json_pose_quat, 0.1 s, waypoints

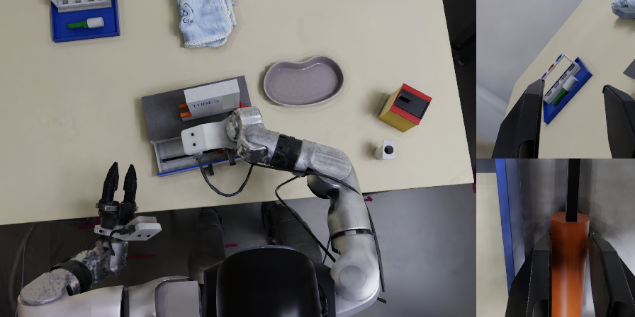R 277 40 22, -6 23 -97, 99 14 -3, 18. L 228 239 136, 98 -19 8, -4 -57 -82, 33. Camera 114 31 921, 15 -1 -99, -7 -100 0
{"right": {"position": [0.277, 0.040, 0.022], "rotation": [0.100, -0.653, -0.748, -0.068], "gripper": 0.018}, "left": {"position": [0.228, 0.239, 0.136], "rotation": [0.277, -0.568, 0.368, -0.682], "gripper": 0.033}}

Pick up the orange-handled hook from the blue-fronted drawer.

{"right": {"position": [0.280, 0.045, 0.052], "rotation": [0.096, -0.652, -0.748, -0.078], "gripper": 0.000}, "left": {"rotation": [0.279, -0.568, 0.367, -0.682]}}
